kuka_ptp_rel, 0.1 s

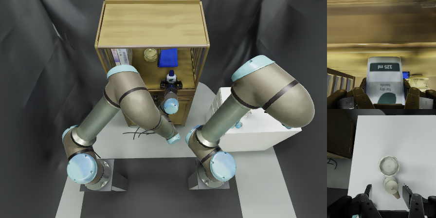R joints 33 -70 123 -144 -81 -239, 412 -615 136, 15 6 -99, 6 -100 -6, 58. L joints 26 -43 114 -207 -38 -36, 584 -108 190, 90 -5 -42, 5 100 0, 62. Camera -138 -41 1168, 46 -1 -89, -2 -100 0

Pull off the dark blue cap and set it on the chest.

R: PTP_REL {A1 1.78, A2 -0.20, A3 -1.62, A4 1.76, A5 -0.26, A6 12.82}
R: GRIP(57.7)
L: PTP_REL {A1 0.05, A2 -0.16, A3 -0.06, A4 0.08, A5 -0.10, A6 0.16}
L: GRIP(21.0)
